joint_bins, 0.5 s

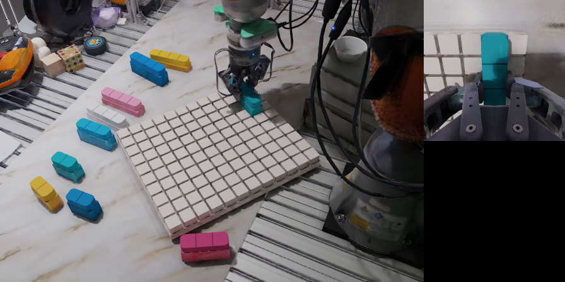R joints -23 24 0 -116 0 41 12, 385 -168 60, 0 0 -100, -56 -83 0, 31. Camera 75 552 758, 33 -58 -75, -89 -45 -5

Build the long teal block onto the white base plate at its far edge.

128 129 128 128 128 127 128 22
